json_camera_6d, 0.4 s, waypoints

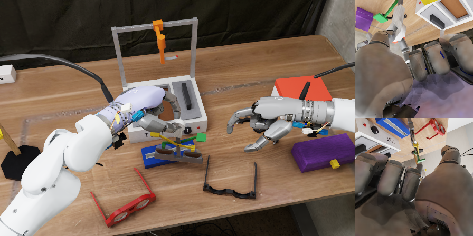R 156 53 805, -60 71 37, 61 70 -37, 49, tips -67 -131 232, -64 -191 233, -30 -142 132, -9 -144 128, 10 -152 121. L 0 9 786, 52 49 69, 5 -83 55, 9, tips -50 164 211, -51 183 214, -25 158 120, -4 160 116, 15 165 107. Camera 885, 0 -61 -79
{"right": {"position": [0.156, 0.053, 0.805], "rotation": [0.522, -0.001, 0.853, 0.610, 0.700, -0.372], "gripper": 0.049, "thumb": [-0.067, -0.131, 0.232], "index": [-0.064, -0.191, 0.233], "middle": [-0.030, -0.142, 0.132], "ring": [-0.009, -0.144, 0.128], "little": [0.010, -0.152, 0.121]}, "left": {"position": [0.000, 0.009, 0.786], "rotation": [-0.851, 0.254, 0.460, 0.051, -0.831, 0.554], "gripper": 0.009, "thumb": [-0.050, 0.164, 0.211], "index": [-0.051, 0.183, 0.214], "middle": [-0.025, 0.158, 0.120], "ring": [-0.004, 0.160, 0.116], "little": [0.015, 0.165, 0.107]}}

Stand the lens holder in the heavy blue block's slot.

{"right": {"position": [0.246, 0.065, 0.822], "rotation": [0.790, -0.049, 0.611, 0.433, 0.750, -0.499], "gripper": 0.051, "thumb": [-0.067, -0.131, 0.232], "index": [-0.064, -0.190, 0.233], "middle": [-0.030, -0.142, 0.132], "ring": [-0.009, -0.144, 0.128], "little": [0.010, -0.152, 0.121]}, "left": {"position": [-0.025, -0.019, 0.845], "rotation": [-0.816, 0.527, 0.239, -0.338, -0.769, 0.542], "gripper": 0.000, "thumb": [-0.050, 0.164, 0.211], "index": [-0.051, 0.182, 0.214], "middle": [-0.025, 0.158, 0.120], "ring": [-0.004, 0.160, 0.116], "little": [0.015, 0.165, 0.107]}}
